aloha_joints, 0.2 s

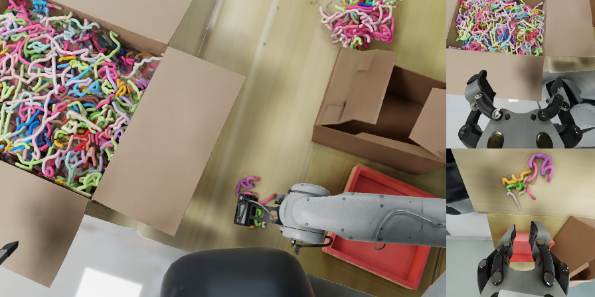R joints 10 -43 -27 -127 -20 7 67, 288 -143 124, 11 5 -99, 98 -20 10, 27. L joints 122 -65 -164 -129 -3 -40 -82, 247 455 331, 75 -29 -60, -35 -94 2, 121. Camera 186 4 1259, 22 -1 -98, -2 -100 0
[2.125, -1.134, -2.869, -2.244, -0.050, -0.690, -1.426, 1.00, 0.182, -0.749, -0.474, -2.215, -0.344, 0.120, 1.176, 0.23]

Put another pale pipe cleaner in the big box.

[2.125, -1.134, -2.869, -2.244, -0.050, -0.690, -1.426, 1.00, 0.143, -0.809, -0.504, -2.146, -0.365, 0.047, 1.151, 0.23]
